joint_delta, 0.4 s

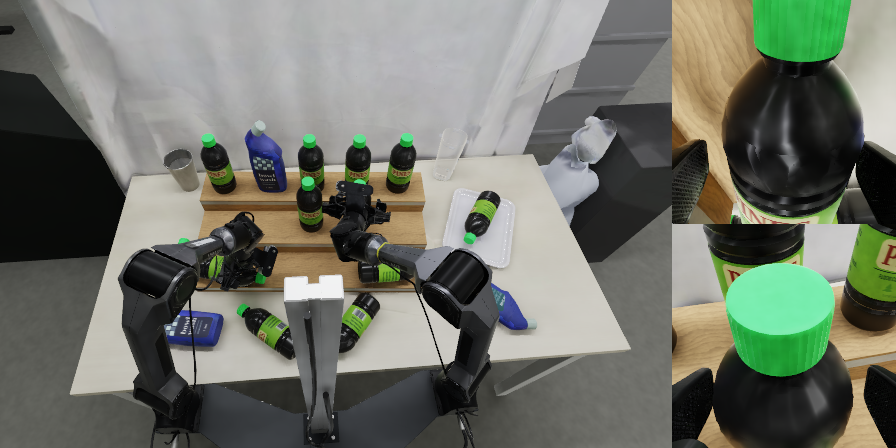R joints 42 105 -65 -80 49 112, 427 -121 200, 84 -22 -50, -25 -97 0, 87. L joints -27 109 -63 24 53 64, 318 213 74, 12 32 -94, -95 30 -2, 85. Camera -159 -22 976, 56 -4 -83, -6 -100 0

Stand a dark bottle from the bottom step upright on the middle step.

R535469515535535484501 L507519506508484490501
